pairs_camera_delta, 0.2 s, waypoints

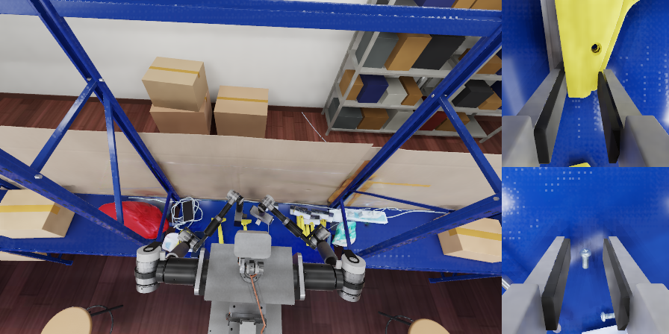R 72 367 1478, 3 46 89, -85 -45 27, 17. L -88 364 1465, -9 58 81, -8 80 -59, 16. Camera 1464, 2 -53 -85

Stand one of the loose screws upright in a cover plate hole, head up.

R: position x=+0 y=+1 z=+1 rotation rx=-0.1 ry=+0.0 rz=+0.0 grip=-1 | L: position x=-2 y=+0 z=+0 rotation rx=+0.0 ry=-0.1 rz=+0.1 grip=-2
